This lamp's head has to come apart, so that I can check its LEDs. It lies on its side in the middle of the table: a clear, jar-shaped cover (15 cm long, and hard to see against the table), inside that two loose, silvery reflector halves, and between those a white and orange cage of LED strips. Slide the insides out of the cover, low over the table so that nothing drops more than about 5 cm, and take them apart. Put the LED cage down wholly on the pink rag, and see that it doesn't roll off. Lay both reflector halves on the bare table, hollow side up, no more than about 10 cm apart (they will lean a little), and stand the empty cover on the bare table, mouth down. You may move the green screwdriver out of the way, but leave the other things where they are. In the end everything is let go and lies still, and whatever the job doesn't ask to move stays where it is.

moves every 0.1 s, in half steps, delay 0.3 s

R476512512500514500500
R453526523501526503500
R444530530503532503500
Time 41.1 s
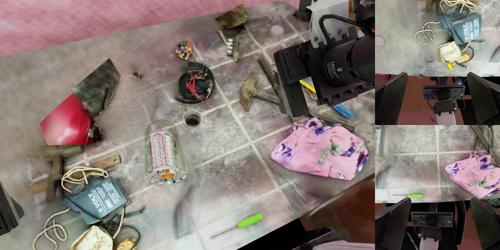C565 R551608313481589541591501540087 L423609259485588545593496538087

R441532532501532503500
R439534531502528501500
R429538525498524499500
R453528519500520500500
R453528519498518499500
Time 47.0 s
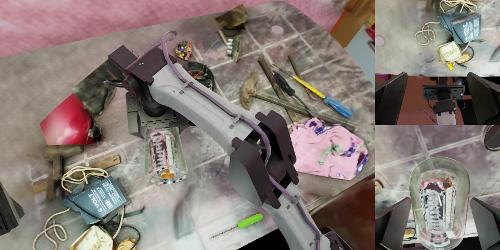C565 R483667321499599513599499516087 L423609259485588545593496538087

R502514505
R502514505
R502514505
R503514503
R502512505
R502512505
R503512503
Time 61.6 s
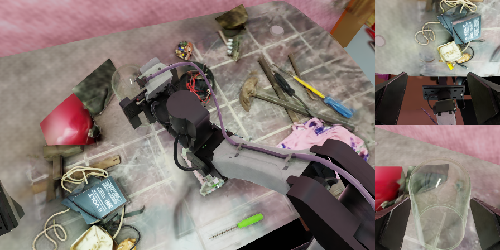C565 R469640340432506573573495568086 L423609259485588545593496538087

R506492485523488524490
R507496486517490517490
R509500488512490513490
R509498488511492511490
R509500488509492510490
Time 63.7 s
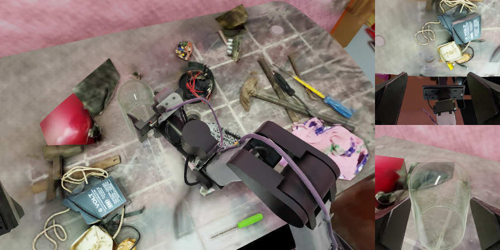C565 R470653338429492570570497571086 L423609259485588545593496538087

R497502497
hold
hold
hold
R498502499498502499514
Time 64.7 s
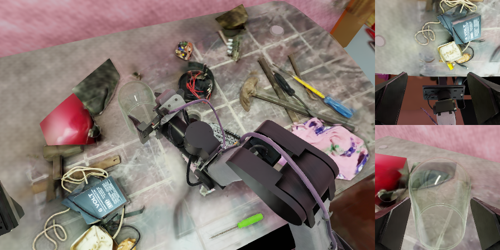C565 R470654338427491568569496573087 L423609259485588545593496538087

R519502484
R534520466489500489500
R542520456483498483500
R533500463488498487500
R537486465485496484500
R546494462477496476500
R562504455469496467500
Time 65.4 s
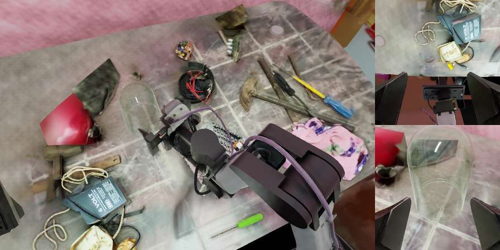C565 R477663331427505568568497573087 L423609259485588545593496538087

R568508455465496463500
R579518455460496458494
R585530449455496454494
R589530444456494452494
R587522445458494452500
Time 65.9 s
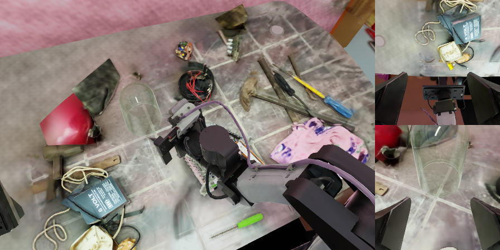C565 R486660324429526565567498574085 L423609259485588545593496538087

R583506450463494456495
R576488456466492460500
R575480458467492462500
R576480456467492462500
R577480454467492462495
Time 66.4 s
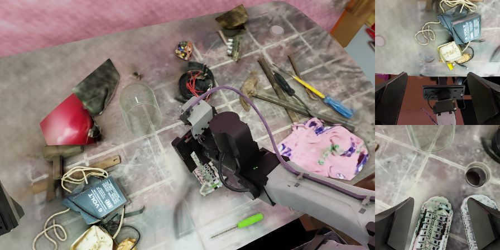C565 R501663316439558554566499575076 L423609259485588545593496538087

R578480452467492462495
R578476452467492462495
R578474452467492462500
R578476452465492461500
R581482453464494459500
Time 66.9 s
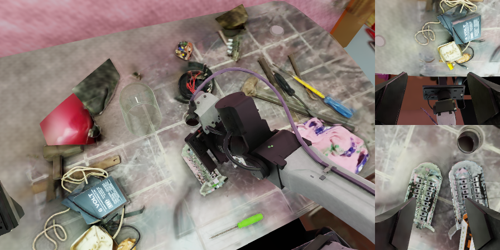C565 R514661311455580539565500576070 L423609259485588545593496538087

R584492452461494456494
R586494451461494456494
R583490460465494457494
R580486470469494458500
R563494496483492470500
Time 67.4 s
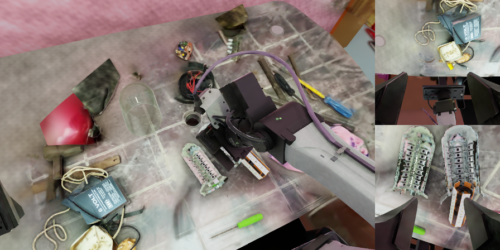C565 R523658307470593523564502577064 L423609259485588545593496538087

R549504518496488482500
R553516501499492487500
R556520487496496488500
R555524472493498489500
R550516474496500492500
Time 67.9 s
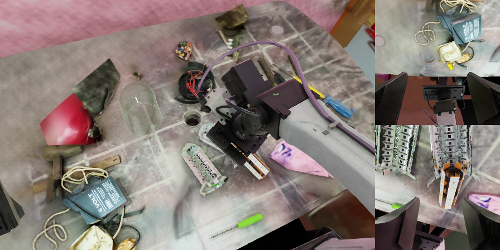C565 R532660308481597514562500579062 L423609259485588545593496538087

R541506481500500494500
R535496487
R528492489
R526492488503498497500
R526492486501500496500
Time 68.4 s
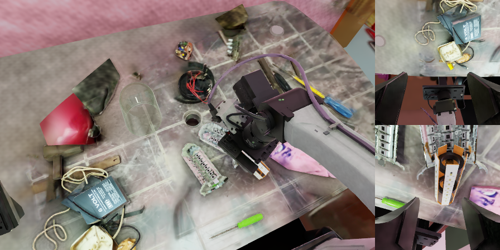C565 R539666304486599508563503578062 L423609259485588545593496538087

R526492486
R527494484500502496500
R525492486
R521488489
R519486490
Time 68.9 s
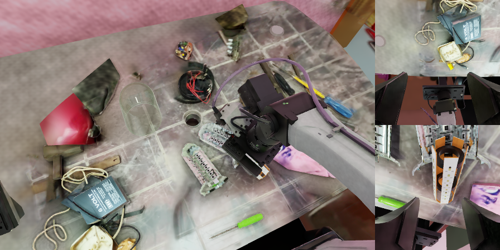C565 R541668302487599507564503577062 L423609259485588545593496538087

R516484491
R516484491
R516486491
R514488492
R511494493
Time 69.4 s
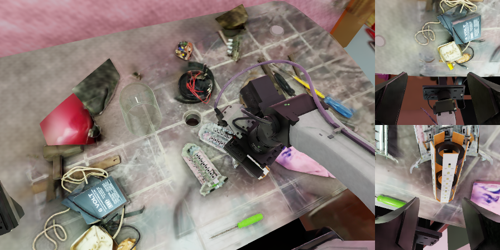C565 R542668302486599508564503577062 L423609259485588545593496538087

R508500490
R508500490
R506500489
R503500491
R502500494
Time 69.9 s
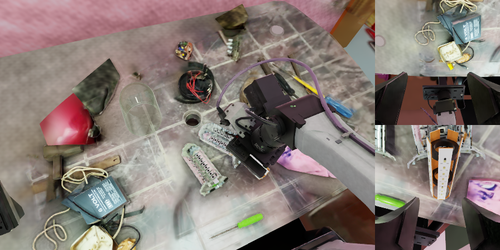C565 R543666302487599510564501577062 L423609259485588545593496538087

hold
hold
hold
hold
hold
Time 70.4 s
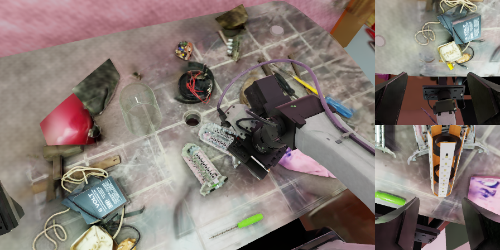C565 R544666301488599508564501577062 L423609259485588545593496538087

R498530506500504500500
R497558509500510500500
R494562515502512501500
R488562527506510502500
R482560536507508503500
R484546532507508503500
R485532529507508505500
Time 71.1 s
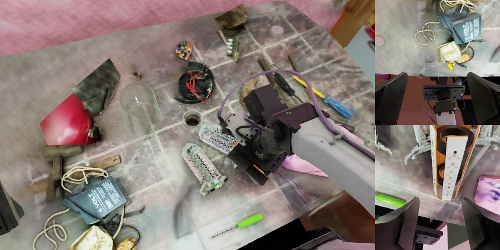C565 R545673298490599505565503576062 L423609259485588545593496538087

R486518525507506505500
R488514521505506504500
R489514517503506503500
R490514515503506503500
R493512512502504501466
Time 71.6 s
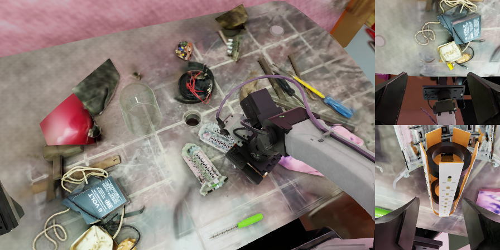C565 R544678301489599507566502575062 L423609259485588545593496538087

R495508509502502501466
R496504505502502501480
R497502503502500501489
R497502503502500501489
R497502503500500500489
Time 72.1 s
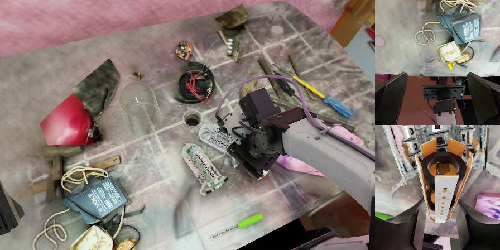C565 R544679302489599508567502574040 L423609259485588545593496538087

R511492481494500498490
R524484458487498495490
R525484456487498495490
R524464458487498495490
R522442459487498495490
R511422483498498499490
R499406515511498504490
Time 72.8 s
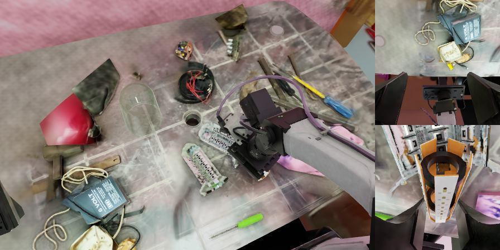C565 R545678300490599506568503573040 L423609259485588545593496538087

R498422516511498504490
R503446503506498502490
R509466486
R510470485
R509470486
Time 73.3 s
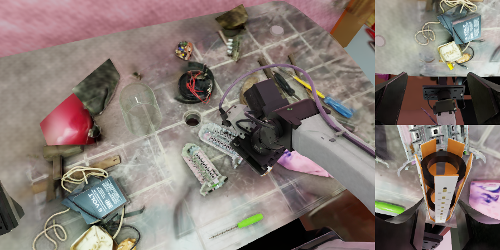C565 R544670303488599510568501573040 L423609259485588545593496538087

R509470488
R505472491
R505480493
R502492494
R502500494
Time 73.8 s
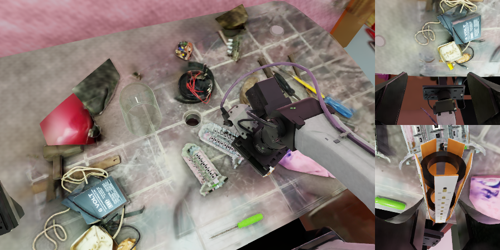C565 R545667302488599510569501573040 L423609259485588545593496538087

hold
hold
hold
hold
hold
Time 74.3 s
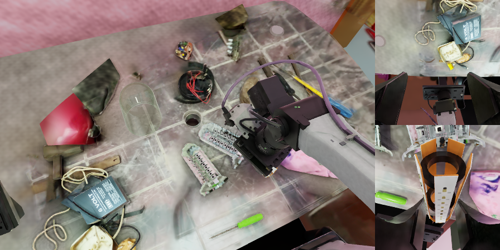C565 R545666300489599509568501573040 L423609259485588545593496538087

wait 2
R528500504497490497490
R560498505492482493490
R584496504488476487490
R563500496487476489490
R562504495485480488490
R572506497483484487490
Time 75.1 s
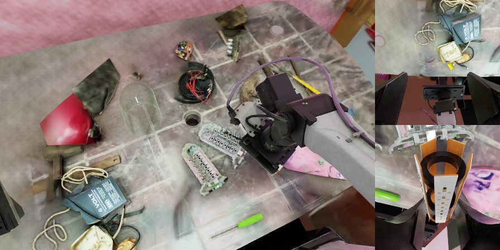C565 R554665303491599508564500576040 L423609259485588545593496538087

R590506504483490487490
R574506502485490488490
R572506501483490487490
R575506500483492487490
R590506504481496487490
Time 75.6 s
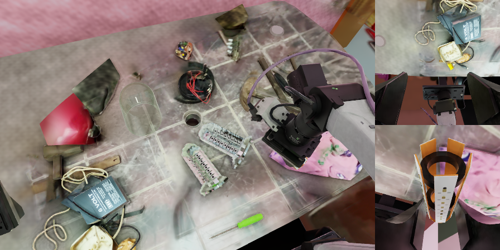C565 R566664305495600505561500579040 L423609259485588545593496538087

R571508499483496489490
R567508504485498490490
R569510509488502491490
R581510517489506489490
R562512510490506492490
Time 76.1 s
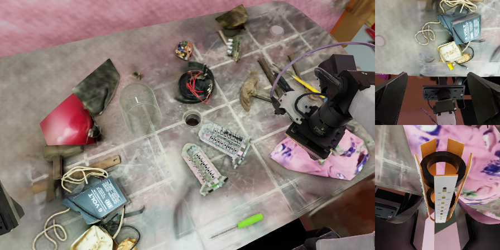C565 R581663309500600501561499579040 L423609259485588545593496538087

R549522512492504493490
R539530510494504493490
R541534517496508494490
R532528518498506495490
R521530512
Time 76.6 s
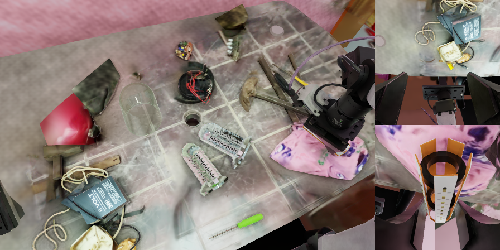C565 R592664312503600499565499576040 L423609259485588545593496538087

R509532503495500496490
R506536496493500497490
R504540489490500498490
R503544486488500498490
R501546481487500500490
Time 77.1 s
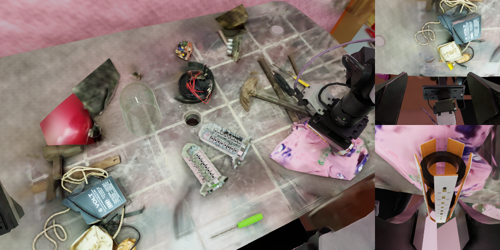C565 R594666314504600499566498575040 L423609259485588545593496538087

R500542483487500500490
R501540481487500500490
R500538483488500498490
R500536483488500498490
R500534483490500498490
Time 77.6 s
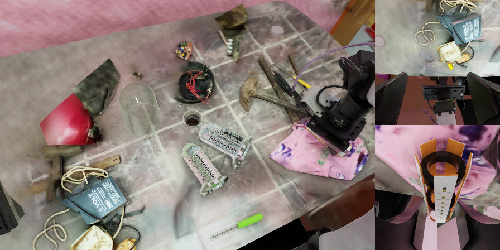C565 R594668313504600497566500575040 L423609259485588545593496538087

R499532485490500498490
R499532485490500498490
R500530487492500499521
R500530487492500499521
R500524489492500499516
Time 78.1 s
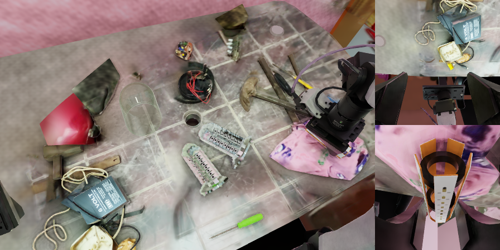C565 R594669313504600496566500575042 L423609259485588545593496538087

R500514494
R501506498
hold
hold
hold
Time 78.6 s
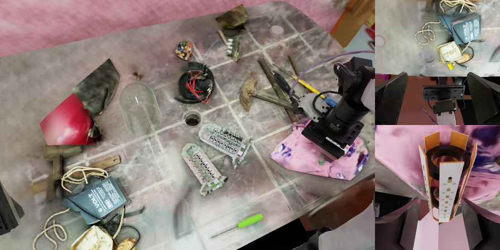C565 R595673311505600493566502575060 L423609259485588545593496538087

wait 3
R489462472486500503500
R482424446474502505500
R480388444474502505509
R479364454482502504509
R483358487500502500524
R490356515518500496519
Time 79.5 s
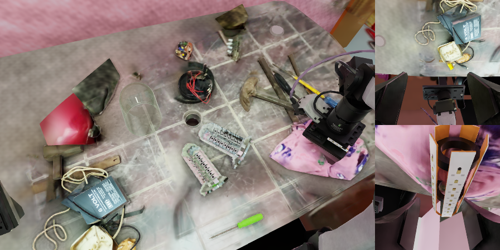C565 R594665308503599485566509574066 L423609259485588545593496538087

R491392512518502496511
R490430492509502499500
R489460477
R491468479
R490468486
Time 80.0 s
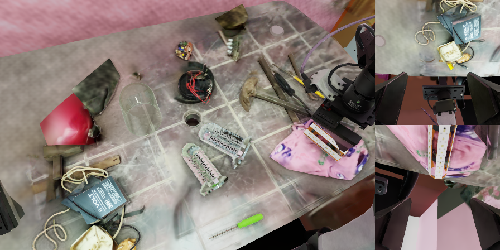C565 R594649313505600493566502575087 L423609259485588545593496538087

R492468488
R493472491
R494478493
R495488496
R498496499
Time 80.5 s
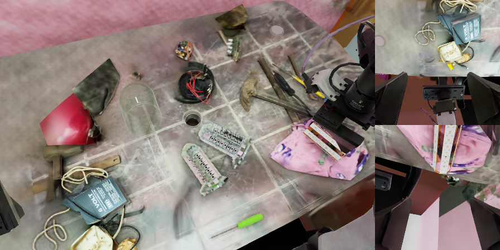C565 R593646311505600491566504575087 L423609259485588545593496538087

hold
hold
R499502504
hold
hold
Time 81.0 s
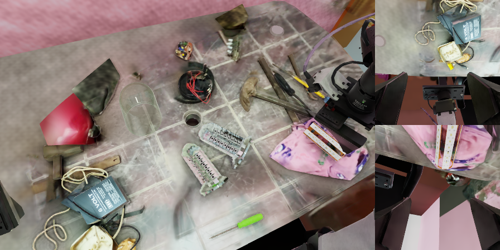C565 R593645310505600492566503575087 L423609259485588545593496538087

hold
hold
hold
hold
hold
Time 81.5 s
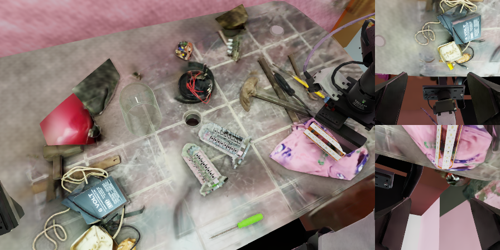C565 R593645310505600492566503575087 L423609259485588545593496538087

hold
hold
hold
hold
hold
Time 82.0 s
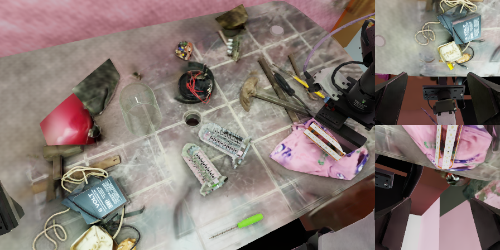C565 R593645310505600492566503575087 L423609259485588545593496538087

done
